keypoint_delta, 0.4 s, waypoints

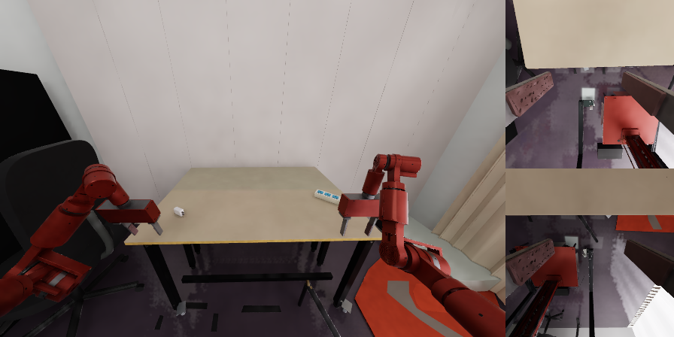R 413 474 414, 0 100 -5, 100 0 0, 94. L -426 467 413, 0 98 21, 100 0 0, 94. Base. Camera 554, 0 42 91, 100 0 0

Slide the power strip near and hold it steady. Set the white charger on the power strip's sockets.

R500500500500500500500500500 L500500500496499500505500500 B520495510
